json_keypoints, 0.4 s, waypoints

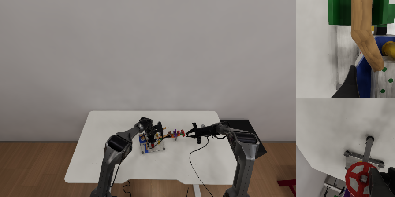R 404 -199 111, 16 69 -70, -92 -16 -36, 15. L 380 64 118, 4 -16 -99, -99 -17 -1, 64. Camera -49 76 1019, 67 2 -75, 1 -100 -2
{"right": {"points": [385.6, -281.7, 195.3, 420.5, -195.9, 117.0, 388.3, -201.3, 104.5]}, "left": {"points": [375.0, 83.4, 236.8, 338.3, 56.9, 118.1, 420.9, 70.9, 118.9]}}

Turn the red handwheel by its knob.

{"right": {"points": [390.6, -278.5, 209.4, 422.1, -192.5, 130.2, 392.7, -197.4, 119.5]}, "left": {"points": [375.5, 83.4, 236.8, 358.6, 60.3, 118.4, 400.5, 67.5, 118.6]}}
